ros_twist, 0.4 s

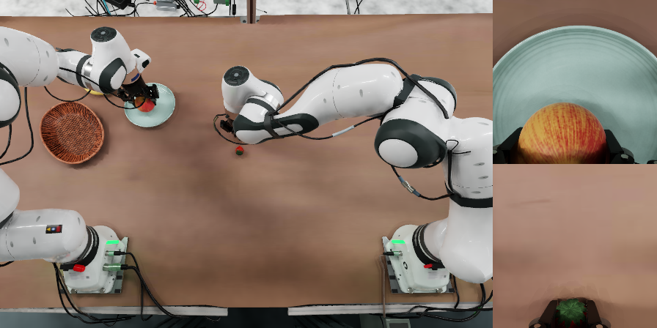R 413 50 18, 1 0 -100, 1 -100 0, 28. L 537 416 36, 0 0 -100, 11 -99 0, 71. Camera -81 16 1024, 35 1 -94, 0 -100 -1

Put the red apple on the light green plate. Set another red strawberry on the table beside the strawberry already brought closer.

right_twist: {linear: {x: 0.000, y: 0.000, z: 0.000}, angular: {x: 0.00, y: 0.00, z: 0.00}}
right_gripper: {position: 0.000}
left_twist: {linear: {x: -0.001, y: 0.000, z: 0.000}, angular: {x: 0.00, y: 0.00, z: 0.00}}
left_gripper: {position: 0.031}
